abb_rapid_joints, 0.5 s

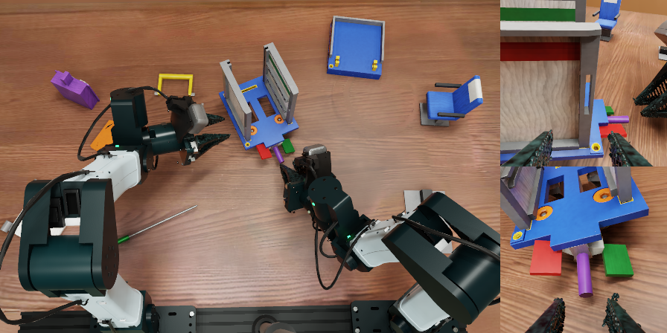R joints 39 99 17 54 11 23, 305 -47 51, 79 39 -48, 30 -92 -26, 23. L joints 0 103 46 15 67 39, 364 93 133, 28 -92 -26, -96 -30 2, 32. Camera 18 46 899, 33 -1 -95, -3 -100 0
T_ROB_R: MoveAbsJ [39.2,99.2,16.7,54.4,10.5,22.8], vmax, fine, tool0;
T_ROB_R: g_MoveTo 23.4;
T_ROB_L: MoveAbsJ [0.2,103.4,45.7,14.7,67.3,39.1], vmax, fine, tool0;
T_ROB_L: g_MoveTo 32.3;

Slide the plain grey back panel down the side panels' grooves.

T_ROB_R: MoveAbsJ [37.1,90.1,19.0,35.7,11.4,21.4], vmax, fine, tool0;
T_ROB_R: g_MoveTo 23.8;
T_ROB_L: MoveAbsJ [0.2,103.4,45.5,14.7,67.3,39.0], vmax, fine, tool0;
T_ROB_L: g_MoveTo 33.2;
